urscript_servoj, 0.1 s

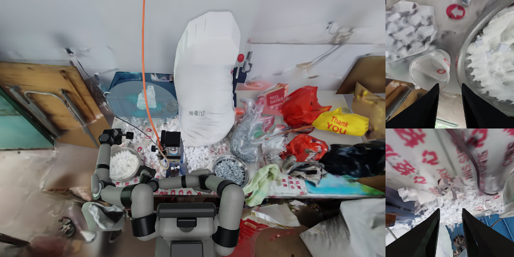R joints -32 -15 -91 -76 -88 29 -88, 368 223 68, 56 -10 -83, 36 92 13, 32. L joints -26 46 -7 -79 -39 -3 -81, 544 427 129, 17 1 -99, -98 -4 -17, 32. Camera -156 1 1302, 56 -3 -83, -2 -100 3
servoj([-0.5570, -0.2583, -1.5832, -1.3323, -1.5363, 0.5069, -1.5415]) # right
rq_move(166) # right
servoj([-0.4460, 0.8084, -0.1168, -1.3759, -0.6748, -0.0542, -1.4055]) # left
rq_move(164) # left

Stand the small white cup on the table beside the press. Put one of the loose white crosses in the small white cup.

servoj([-0.5578, -0.2587, -1.5841, -1.3317, -1.5351, 0.5077, -1.5410]) # right
rq_move(164) # right
servoj([-0.4413, 0.8111, -0.1184, -1.3859, -0.6772, -0.0387, -1.4001]) # left
